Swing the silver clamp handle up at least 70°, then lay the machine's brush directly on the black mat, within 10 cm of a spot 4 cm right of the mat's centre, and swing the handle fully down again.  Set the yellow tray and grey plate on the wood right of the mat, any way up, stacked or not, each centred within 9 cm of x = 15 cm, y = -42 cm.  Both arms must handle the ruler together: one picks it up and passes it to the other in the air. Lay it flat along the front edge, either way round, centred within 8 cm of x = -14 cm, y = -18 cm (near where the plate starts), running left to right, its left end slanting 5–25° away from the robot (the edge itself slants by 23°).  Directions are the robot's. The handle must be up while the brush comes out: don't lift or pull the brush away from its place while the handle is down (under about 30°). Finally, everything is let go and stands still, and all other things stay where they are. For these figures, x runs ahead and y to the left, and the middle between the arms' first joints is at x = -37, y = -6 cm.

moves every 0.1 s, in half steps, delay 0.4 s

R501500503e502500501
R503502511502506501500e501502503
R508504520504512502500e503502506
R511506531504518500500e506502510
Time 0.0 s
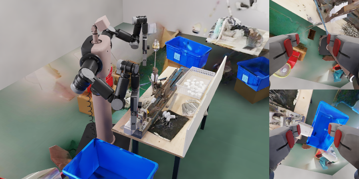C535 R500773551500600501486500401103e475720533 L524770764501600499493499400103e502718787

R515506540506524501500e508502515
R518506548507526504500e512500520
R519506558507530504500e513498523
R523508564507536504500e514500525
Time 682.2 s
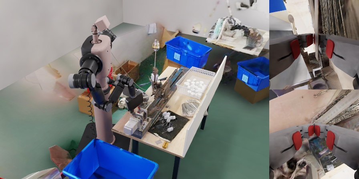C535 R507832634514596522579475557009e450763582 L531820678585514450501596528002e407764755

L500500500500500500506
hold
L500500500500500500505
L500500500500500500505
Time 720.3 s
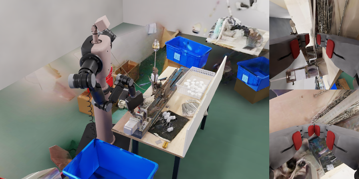C535 R508832634515596522579475557009e450763582 L522823681594511469496598522025e410764747

L500500500500500500508
hold
hold
hold
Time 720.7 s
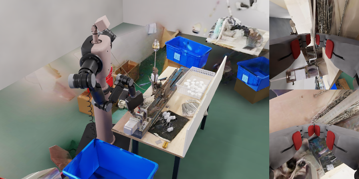C535 R508832634515596522579475557009e450763582 L522823681594511469496598522033e410764747

hold
L500500500500500500505
hold
hold
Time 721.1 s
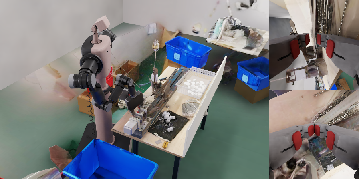C535 R508832634515596522579475557009e450763582 L522823681594511469496598522025e410764747

L500500500500500500508
hold
hold
hold
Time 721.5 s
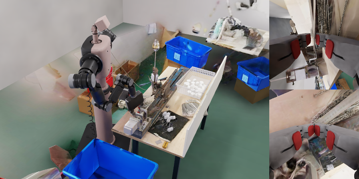C535 R508832634515596522579475557009e450763582 L522823681594511469496598522032e410764747

hold
L500500500500500500507
hold
hold
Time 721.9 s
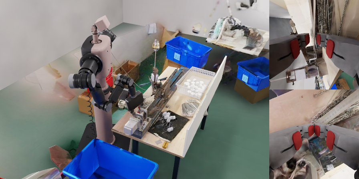C535 R508832634515596522579475557009e450763582 L522823681594511469496598522024e410764747

L500500500500500500506
hold
L500500500500500500505
hold
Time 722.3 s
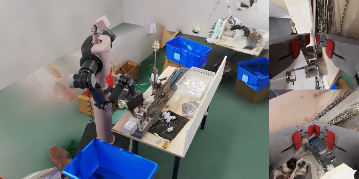C535 R508832634515596522579475557009e450763582 L522823681594511469496598522033e410764747

hold
L500500500500500500508
hold
hold
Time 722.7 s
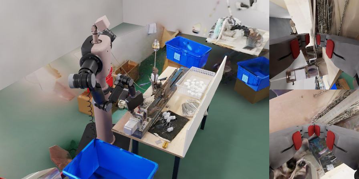C535 R508832634515596522579475557009e450763582 L522823681594511469496598522024e410764747

L500500500500500500505
hold
L500500500500498500506
hold
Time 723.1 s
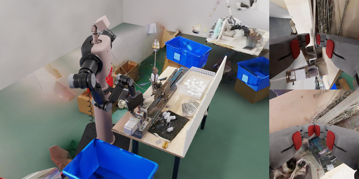C535 R508832634515596522579475557009e450763582 L522823681594511469496598522033e410764747

hold
L500500500500500500507
hold
L500500500500500500505
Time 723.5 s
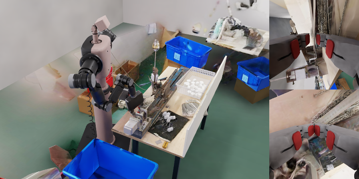C535 R508832634515596522579475557009e450763582 L522823681595511469496598522025e410764747

hold
hold
L500500500500500500508
hold
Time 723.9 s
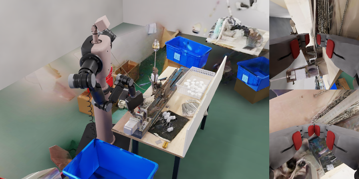C535 R508832634515596522579475557009e450763582 L522823681595511469496598522031e410764746

hold
hold
hold
L500500500500500500507
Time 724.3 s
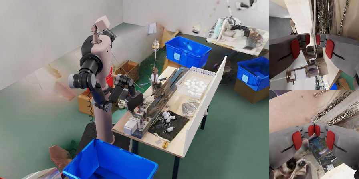C535 R508832634515596522579475557009e450763582 L522823681595511469496598522030e410764746

hold
hold
L500500500500500500505
hold
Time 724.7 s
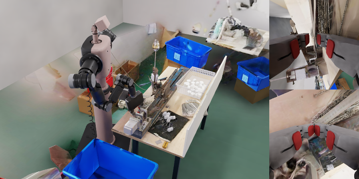C535 R508832634515596522579475557009e450763582 L522823681595511469496598522029e410764746

L500500500500500500506
hold
hold
L500500500500500500507
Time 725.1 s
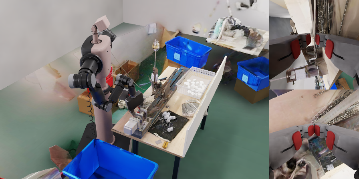C535 R508832634515596522579475557009e450763582 L522823681595511469496598522033e410764746

hold
hold
hold
hold
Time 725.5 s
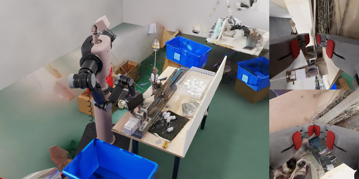C535 R508832634515596522579475557009e450763582 L522823681595511469496598522026e410764746

L500500500500500500507
hold
hold
hold
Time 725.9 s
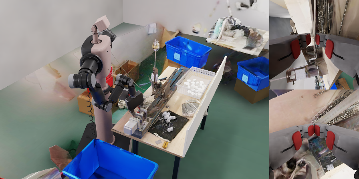C535 R508832634515596522579475557009e450763582 L522823681595511469496598522033e410764746

hold
L500500500500500500507
hold
hold
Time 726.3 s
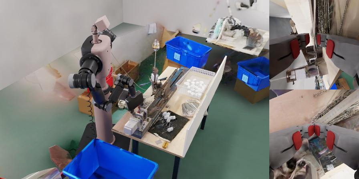C535 R508832634515596522579475557009e450763582 L522823681595511469496598522023e410764746

L500500500500500500506
hold
L500500500500500500506
hold
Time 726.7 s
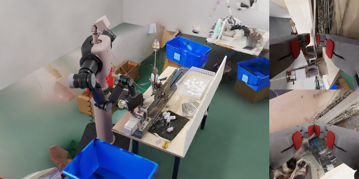C535 R508832634515596522579475557009e450763582 L522823681595511469496598522033e410764746

hold
L500500500500500500507
hold
L500502500500500500505
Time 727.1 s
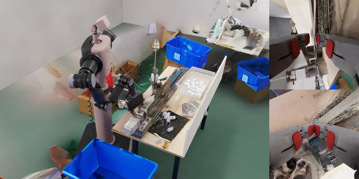C535 R508832634515596522579475557009e450763582 L522823681595511469496598522026e410764746

L499504502
L496504503
L496504503500500500508
L497504501
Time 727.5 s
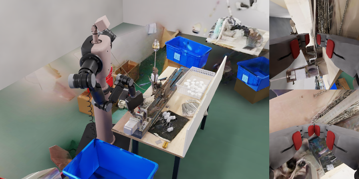C535 R508832634515596522579475557009e450763582 L522823681595511469496597522032e410764746

L497502501502500501500
L496500500501502503500
L495500502500502504500
L495502502502500505507
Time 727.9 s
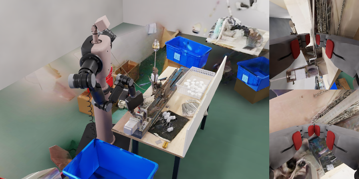C535 R508832634515596522579475557009e450763582 L521824681594511469496597522032e410764747

L496502500502500505500
L496502500500502504500
L496500503501502503506
L497500501
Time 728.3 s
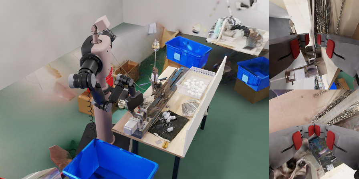C535 R508832634515596522579475557009e450763582 L521824681594514469493597523029e407763748

L500500500500500500505
L500502500500500500479
L500500500500500500479
hold
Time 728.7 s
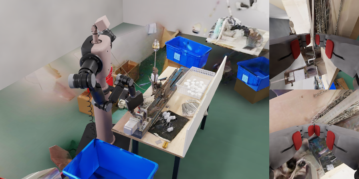C535 R508832634515596522579475557009e450763582 L520824681593516468492597523033e404761748

L500500500500500500507
hold
L500500500499500502505
L500500500499500502506
